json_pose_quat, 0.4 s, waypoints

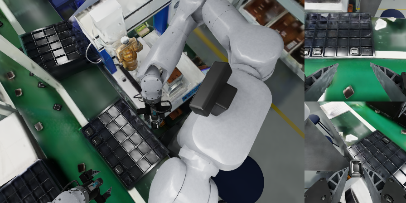R 161 40 114, -34 45 -83, 80 60 -1, 33. L 223 365 85, -13 -39 -91, -95 30 0, 81. Camera 97 167 1010, 14 -23 -96, -85 -52 0
{"right": {"position": [0.161, 0.040, 0.114], "rotation": [0.263, -0.429, -0.855, -0.128], "gripper": 0.033}, "left": {"position": [0.223, 0.365, 0.085], "rotation": [0.169, 0.579, -0.788, 0.122], "gripper": 0.081}}

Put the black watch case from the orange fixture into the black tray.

{"right": {"position": [0.157, 0.130, 0.033], "rotation": [0.286, -0.207, -0.933, -0.062], "gripper": 0.023}, "left": {"rotation": [0.170, 0.579, -0.788, 0.122], "gripper": 0.083}}
